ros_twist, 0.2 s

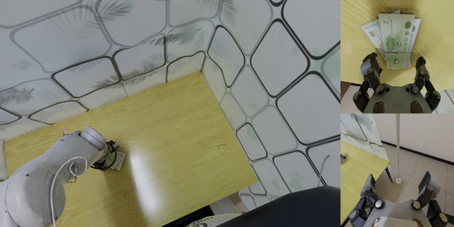R 454 -558 305, 84 46 -28, 47 -88 -1, 120. L 433 215 17, 1 0 -100, 55 -83 0, 98. Camera 217 21 912, 31 -13 -94, -38 -92 0

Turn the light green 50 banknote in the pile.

right_twist: {linear: {x: 0.000, y: 0.000, z: 0.000}, angular: {x: 0.00, y: 0.00, z: 0.00}}
right_gripper: {position: 0.120}
left_twist: {linear: {x: -0.043, y: -0.040, z: -0.018}, angular: {x: 0.01, y: 0.00, z: 0.33}}
left_gripper: {position: 0.101}
